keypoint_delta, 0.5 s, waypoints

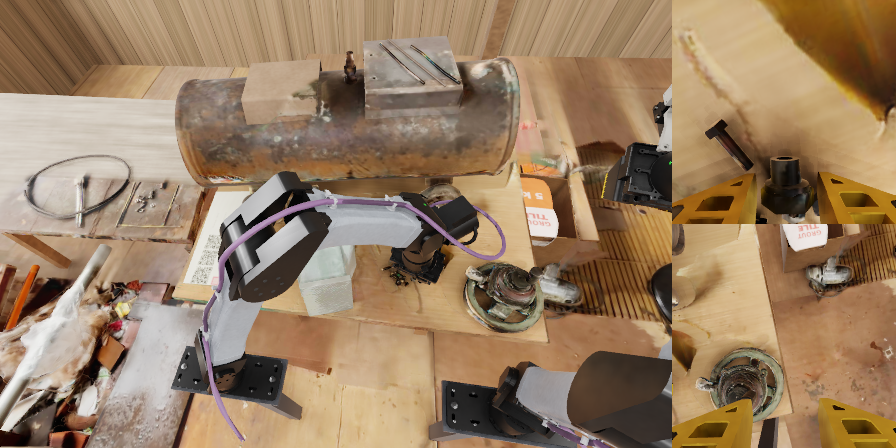R 375 397 294, 16 90 41, 94 -1 -34, 29. L 121 679 329, 11 98 18, 86 0 -51, 26. Camera 694, -6 83 55, 100 7 0

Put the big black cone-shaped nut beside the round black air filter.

R500500500496500501504500498 L501497500495499504509500496
